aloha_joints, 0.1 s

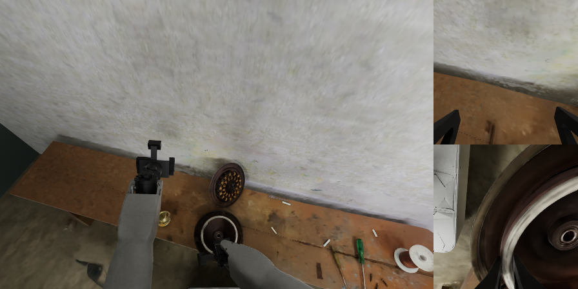R joints -2 -13 57 73 59 -36 49, 298 39 60, 12 3 -99, 97 20 13, 11. L joints -6 8 1 -96 0 39 0, 595 294 333, 78 9 -62, 1 -99 -13, 89. Torso joints -194. Base. Camera 162 59 1063, 57 0 -82, 0 -100 -1
[-0.103, 0.135, 0.018, -1.684, 0.007, 0.684, -0.005, 0.99, -0.042, -0.230, 0.996, 1.270, 1.030, -0.631, 0.855, 0.13, -0.194, 0.000, 0.000, 0.000]

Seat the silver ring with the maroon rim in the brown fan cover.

[-0.103, 0.135, 0.018, -1.684, 0.007, 0.684, -0.005, 0.99, -0.060, -0.220, 0.998, 1.250, 1.017, -0.622, 0.901, 0.00, -0.194, 0.000, 0.000, -0.001]
